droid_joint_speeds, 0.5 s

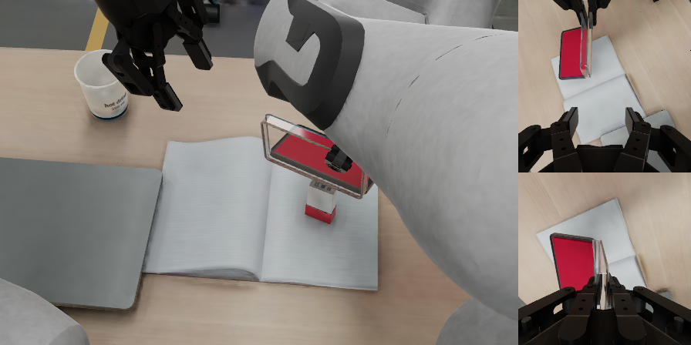R joints -11 -38 45 -164 53 134 58, 311 -55 199, 9 23 -97, -93 37 0, 6. L joints -18 -28 9 -154 -22 123 71, 350 121 263, -8 -37 -92, -92 38 -7, 55. Camera -228 -21 892, 59 6 -81, 10 -99 0

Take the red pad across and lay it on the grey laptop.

[-0.04, 0.07, 0.27, 0.15, 0.01, 0.13, 0.25, 1.00, -0.06, 0.09, -0.01, -0.05, -0.10, 0.14, 0.06, 0.37]
